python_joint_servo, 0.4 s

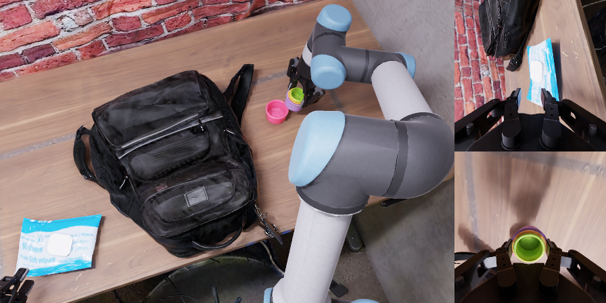R joints -208 -62 93 -116 -81 52, 622 -387 101, -1 18 -98, -99 -17 -2, 52. L joints -147 -61 151 -221 -141 125, 353 411 112, 77 -43 -47, -46 13 -88, 35. Camera 14 37 1149, 43 -15 -89, -33 -94 0
right.servo_j([-3.628, -1.075, 1.618, -2.017, -1.422, 0.901])
right.gripper.move(0.052)
left.servo_j([-2.561, -1.071, 2.635, -3.854, -2.466, 2.189])
left.gripper.move(0.035)

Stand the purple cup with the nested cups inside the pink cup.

right.servo_j([-3.551, -1.058, 1.598, -1.991, -1.400, 0.978])
right.gripper.move(0.012)
